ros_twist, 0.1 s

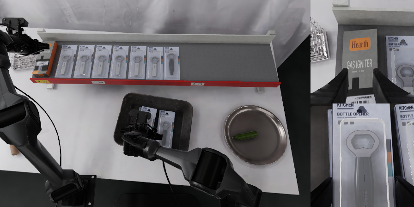R 245 69 36, 46 -7 -89, -12 -99 2, 68. L 498 510 213, 55 1 -84, 4 -100 1, 27. Camera 1 -5 881, 40 4 -92, 7 -100 -1

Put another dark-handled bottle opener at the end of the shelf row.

right_twist: {linear: {x: -0.009, y: 0.011, z: 0.098}, angular: {x: 0.02, y: -0.08, z: 0.03}}
right_gripper: {position: 0.061}
left_twist: {linear: {x: 0.000, y: 0.000, z: 0.000}, angular: {x: 0.00, y: 0.00, z: 0.00}}
left_gripper: {position: 0.027}
